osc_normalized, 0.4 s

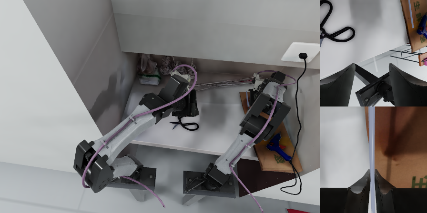R 372 -392 65, 35 -1 -93, -6 -100 -2, 6. L 225 -58 233, 50 -58 -65, -26 -81 52, 53. Camera -183 49 896, 54 3 -84, 8 -100 2

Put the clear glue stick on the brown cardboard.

[0.005, -0.115, -0.110, -0.066, 0.036, 0.108, 1.00, -0.054, 0.219, 0.172, 0.121, -0.089, 0.086, -0.37]
